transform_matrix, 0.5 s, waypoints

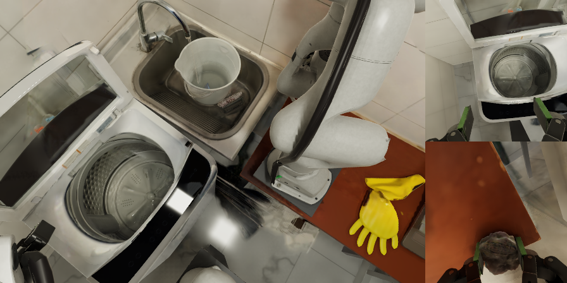R 92 -608 10, -4 -16 -99, 94 -34 1, 50. L 349 310 521, 50 2 -87, -1 -100 -3, 87. Camera 98 56 1052, 17 -23 -96, -80 -60 0
right matrix: 0.340 0.939 -0.044 0.092 0.925 -0.342 -0.162 -0.608 -0.167 0.014 -0.986 0.010; gripper: 0.050
left matrix: 0.869 -0.013 0.495 0.349 -0.026 -0.999 0.018 0.310 0.495 -0.029 -0.869 0.521; gripper: 0.087

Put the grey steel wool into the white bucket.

right matrix: 0.338 0.940 -0.044 0.115 0.926 -0.341 -0.162 -0.595 -0.167 0.014 -0.986 0.048; gripper: 0.009
left gripper: 0.088
